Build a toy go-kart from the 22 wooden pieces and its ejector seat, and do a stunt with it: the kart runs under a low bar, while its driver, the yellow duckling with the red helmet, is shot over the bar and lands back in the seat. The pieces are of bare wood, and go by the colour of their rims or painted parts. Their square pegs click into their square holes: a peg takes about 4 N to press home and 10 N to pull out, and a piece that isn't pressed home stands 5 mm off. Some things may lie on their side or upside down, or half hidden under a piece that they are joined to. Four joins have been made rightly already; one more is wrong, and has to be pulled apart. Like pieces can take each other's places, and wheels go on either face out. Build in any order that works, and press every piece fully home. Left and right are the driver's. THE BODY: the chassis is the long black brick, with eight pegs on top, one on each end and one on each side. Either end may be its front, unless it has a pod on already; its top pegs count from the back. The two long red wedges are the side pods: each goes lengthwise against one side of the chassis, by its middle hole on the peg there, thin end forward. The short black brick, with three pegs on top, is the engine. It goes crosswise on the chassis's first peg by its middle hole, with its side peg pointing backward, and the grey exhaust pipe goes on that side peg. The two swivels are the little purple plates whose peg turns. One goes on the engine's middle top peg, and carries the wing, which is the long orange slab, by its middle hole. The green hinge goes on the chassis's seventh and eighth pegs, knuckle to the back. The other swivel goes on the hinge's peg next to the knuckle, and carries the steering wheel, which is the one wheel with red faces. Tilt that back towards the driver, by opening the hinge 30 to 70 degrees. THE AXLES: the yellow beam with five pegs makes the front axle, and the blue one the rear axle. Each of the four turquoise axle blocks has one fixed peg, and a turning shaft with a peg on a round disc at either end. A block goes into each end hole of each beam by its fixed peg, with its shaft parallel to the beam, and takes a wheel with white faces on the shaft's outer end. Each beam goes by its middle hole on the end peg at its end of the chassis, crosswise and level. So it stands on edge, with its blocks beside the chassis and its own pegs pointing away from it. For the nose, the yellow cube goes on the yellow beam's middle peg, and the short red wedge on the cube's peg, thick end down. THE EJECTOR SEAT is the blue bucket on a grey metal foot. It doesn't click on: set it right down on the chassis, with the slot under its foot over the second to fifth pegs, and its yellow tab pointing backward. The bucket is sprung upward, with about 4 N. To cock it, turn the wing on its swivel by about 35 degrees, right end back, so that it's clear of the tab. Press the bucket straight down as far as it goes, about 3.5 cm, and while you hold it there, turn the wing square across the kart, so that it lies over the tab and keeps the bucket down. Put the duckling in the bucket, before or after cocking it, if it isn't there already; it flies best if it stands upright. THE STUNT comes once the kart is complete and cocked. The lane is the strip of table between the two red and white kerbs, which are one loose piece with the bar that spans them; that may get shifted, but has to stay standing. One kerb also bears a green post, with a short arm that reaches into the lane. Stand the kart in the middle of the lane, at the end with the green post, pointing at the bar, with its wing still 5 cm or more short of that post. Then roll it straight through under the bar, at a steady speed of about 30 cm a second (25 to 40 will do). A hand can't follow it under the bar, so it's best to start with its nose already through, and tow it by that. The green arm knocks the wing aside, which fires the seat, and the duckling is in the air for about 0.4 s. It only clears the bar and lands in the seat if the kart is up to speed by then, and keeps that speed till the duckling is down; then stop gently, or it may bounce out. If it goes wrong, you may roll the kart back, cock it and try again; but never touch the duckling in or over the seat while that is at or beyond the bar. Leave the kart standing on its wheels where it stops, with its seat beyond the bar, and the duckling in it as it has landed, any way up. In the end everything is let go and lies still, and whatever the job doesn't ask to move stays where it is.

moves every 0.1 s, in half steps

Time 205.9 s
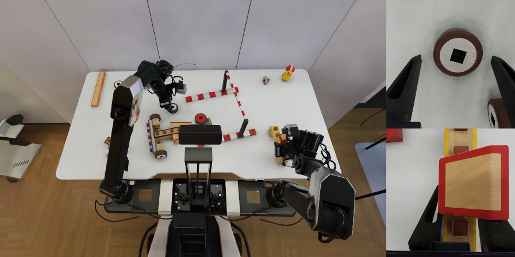C562 R587704341493573568599499511031 L471706391526597502509500400072

L504516498
L503514499
L503514499
L503514499499500502500
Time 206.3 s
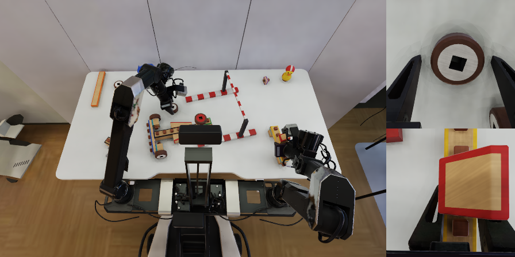C562 R587704341493573568599499511031 L472710391526596503509500400072

L502508501
L502508501
L502512501
L502508501500500500460
